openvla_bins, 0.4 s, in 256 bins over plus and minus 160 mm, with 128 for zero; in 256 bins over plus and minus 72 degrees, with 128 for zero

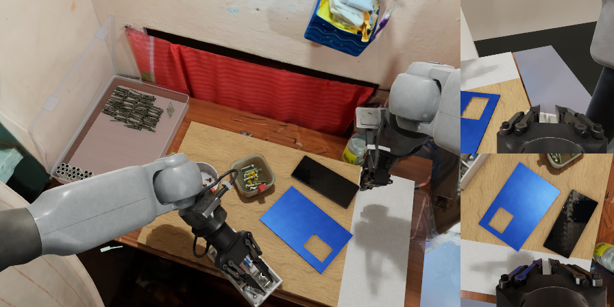R 281 70 809, 0 51 86, 12 -85 51, 13. L 70 263 767, 62 74 26, -63 67 -40, 27. Camera 896, 0 -51 -86

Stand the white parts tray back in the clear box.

128 128 128 128 128 128 36 99 102 147 147 118 149 75
